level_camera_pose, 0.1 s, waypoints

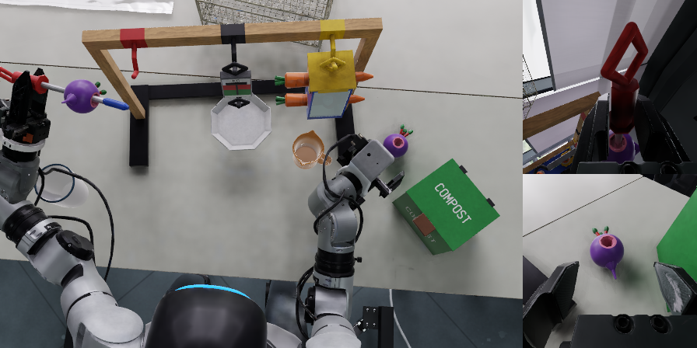R 230 870 249, 69 47 55, 63 -4 -77, 72. L -326 640 305, 36 -62 70, -29 -79 -54, 18. Camera 927, 0 97 25, 100 0 0
R557718312569547555563496423072 L419660326536438570471421446018

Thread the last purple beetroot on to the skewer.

R557719314568551554563498422073 L419660326536438570471421446001
